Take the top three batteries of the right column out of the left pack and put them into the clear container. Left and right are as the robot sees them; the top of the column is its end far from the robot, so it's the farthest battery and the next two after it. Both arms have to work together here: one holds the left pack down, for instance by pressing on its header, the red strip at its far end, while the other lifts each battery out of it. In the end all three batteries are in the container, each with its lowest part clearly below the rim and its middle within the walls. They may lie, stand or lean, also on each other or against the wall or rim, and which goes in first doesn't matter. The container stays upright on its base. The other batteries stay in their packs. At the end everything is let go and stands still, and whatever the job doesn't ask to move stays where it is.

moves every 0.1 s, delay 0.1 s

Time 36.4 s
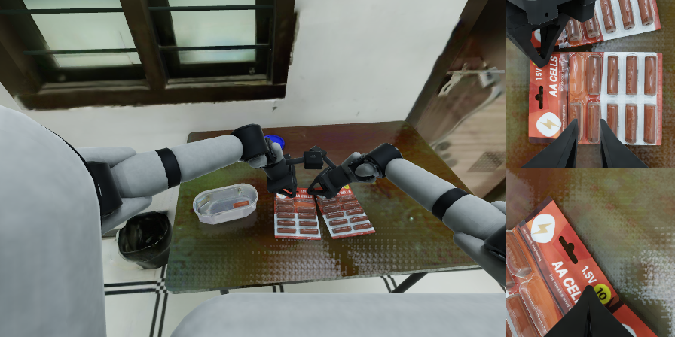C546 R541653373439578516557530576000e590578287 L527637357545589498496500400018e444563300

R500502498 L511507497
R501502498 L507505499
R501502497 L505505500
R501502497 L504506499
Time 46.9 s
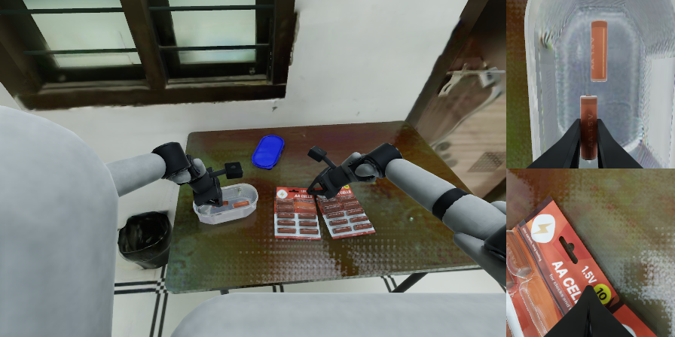C546 R541653373439578516557530577000e590578287 L475649360534594507525498403013e425559287

R500501498 L501500502
R500501498
R500501498
R500502498
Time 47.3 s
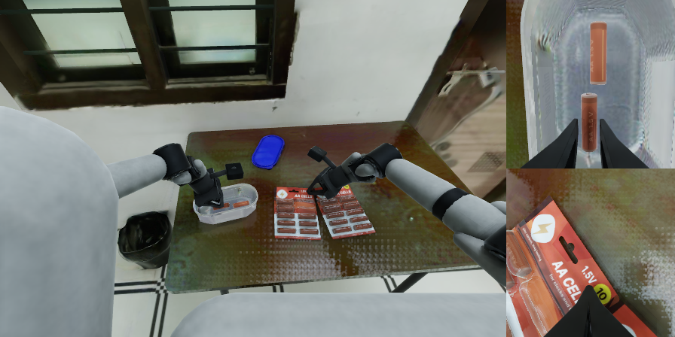C546 R541653373439578516557530577000e590578287 L475650360534594507525498403018e425559287

R500501498
R500501498
R500501498
R500501498 L500490500
R500501498 L499481500
R500501498 L500469500
R500501498 L499461500
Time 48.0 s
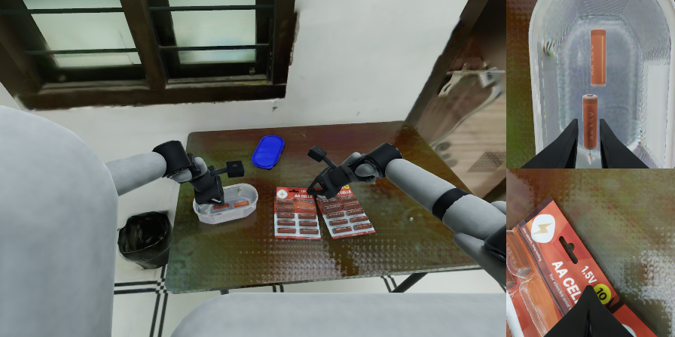C546 R541653373439578516557530577000e590578287 L476644361534594508525500403018e424557287

R500501498 L514461495499501500500
R500501498 L527465491499503499500
R500502498 L537481488499505498500
R500501498 L539493489499507497500
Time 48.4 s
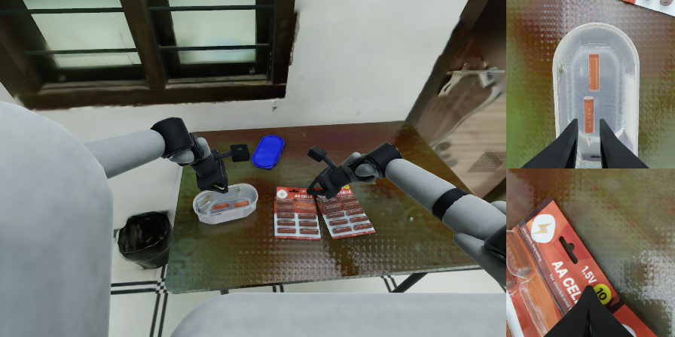C546 R541653373439578516557530577000e590578287 L483631360534594508521501402018e423551288

R500501498 L539500489499507497500
R500501498 L540500489499507497500
R500501498 L540499490499507497500
R500501498 L539500490499508498500
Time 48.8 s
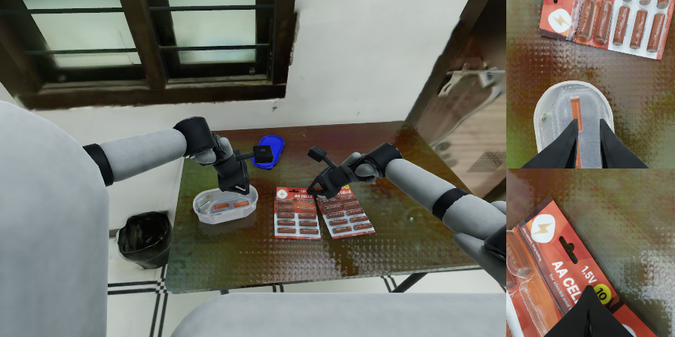C546 R541653373439578516557530577000e590578287 L498631356539592505513500401018e427554291

R500502498 L538501490499508498500
R500501498 L539502489499508497500
R500501498 L536502490499507497500
R500501498 L535507490499506498500
